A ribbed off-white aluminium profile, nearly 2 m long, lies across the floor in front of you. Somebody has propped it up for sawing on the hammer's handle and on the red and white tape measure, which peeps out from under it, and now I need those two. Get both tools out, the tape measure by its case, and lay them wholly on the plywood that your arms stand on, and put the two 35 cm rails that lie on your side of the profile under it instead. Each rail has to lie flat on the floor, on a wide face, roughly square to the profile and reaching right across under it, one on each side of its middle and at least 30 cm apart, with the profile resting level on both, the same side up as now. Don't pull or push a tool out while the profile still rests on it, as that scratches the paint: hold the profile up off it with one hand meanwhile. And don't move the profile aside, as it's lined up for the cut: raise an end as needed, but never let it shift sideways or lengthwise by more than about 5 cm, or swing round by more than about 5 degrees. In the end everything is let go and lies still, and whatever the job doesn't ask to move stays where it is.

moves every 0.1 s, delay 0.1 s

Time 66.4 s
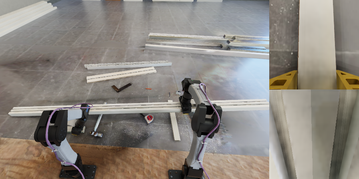C547 R587683374511599498497499400064 L391716350444583499503503600040

R497427500515501495490 L494502508503521499490
R498432501515501495490 L494502509503526500490
R498438501515501496490 L495502512504529500490
R500460498510502497490 L497502515504529500490
R501475496506502498490 L498503515504526500490
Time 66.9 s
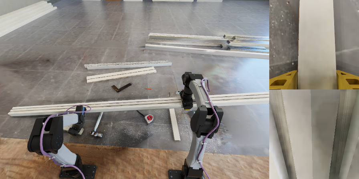C547 R586671374515599502497502400064 L389715349447584512528504596040

R501484497505502499490 L499502515504523500490
R501486500505501499490 L500502513504518501490
R501486502506501499490 L500502512504521501490
R501486502506501499490 L499502511504525501490
R501486503507501499490 L498501511504528501490
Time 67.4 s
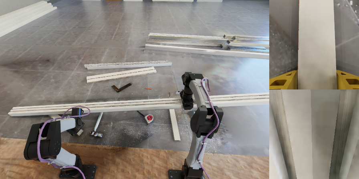C547 R586670372515599499496500400064 L389716351453585525551503586040

R501486503507501499490 L499500512504531501490
R501486503507501499490 L501500514505532501490
R501486503507501499490 L502500514505533501490
R501486503507501499490 L503499513505534501490
R501486503507501499490 L503499513506534502490
